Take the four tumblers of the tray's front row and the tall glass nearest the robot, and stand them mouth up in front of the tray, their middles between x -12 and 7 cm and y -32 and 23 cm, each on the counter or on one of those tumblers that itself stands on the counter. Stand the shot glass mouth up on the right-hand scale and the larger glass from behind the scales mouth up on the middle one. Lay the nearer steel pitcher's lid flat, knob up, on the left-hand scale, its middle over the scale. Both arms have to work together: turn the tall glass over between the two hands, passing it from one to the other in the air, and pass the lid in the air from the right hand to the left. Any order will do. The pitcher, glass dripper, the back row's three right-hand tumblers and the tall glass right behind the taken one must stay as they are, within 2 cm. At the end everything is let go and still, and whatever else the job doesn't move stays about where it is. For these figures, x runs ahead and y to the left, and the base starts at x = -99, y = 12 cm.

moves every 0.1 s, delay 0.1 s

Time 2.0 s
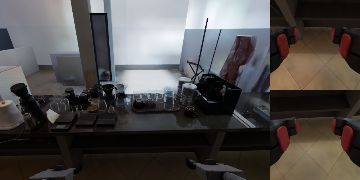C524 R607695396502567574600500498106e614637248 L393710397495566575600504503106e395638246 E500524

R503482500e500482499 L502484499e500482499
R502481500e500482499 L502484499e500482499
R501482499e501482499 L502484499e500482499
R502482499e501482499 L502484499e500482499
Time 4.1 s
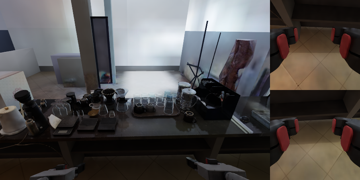C525 R607696393501566575600502497106e618640244 L400714393503570571600495500106e390641246 E500524

R509490491503501503500 L555471483489508483500
R509490491502501503500e524493486 L556454479489508482500
R508490491502500504500e528491486 L556440477490507482500
R509490491503500504500 L557438475489507483500
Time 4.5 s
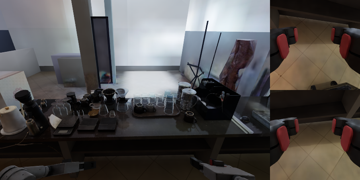C525 R611692390499563577600507496106e626638238 L424699385530576558595469491106e381637257 E500524

R509490491503501503500 L556436477489508483500
R509490491502501503500 L556435476490508483500
R508490491502501504500e518491485 L557433477490507482500
R508490491503501504500e518490484 L557434476489508482500
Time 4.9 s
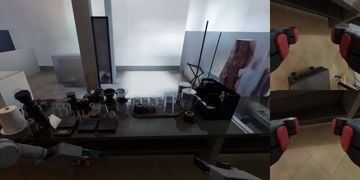C525 R615688386496560580599513495106e632636231 L448672376555572542582444489106e379630273 E500524

R509490492503501503500 L557433476490508482500
R508490491502501503500 L557432477490508482500
R507490491502500504500 L557434477490508483500
R508490492503500504500 L557434477490508483500
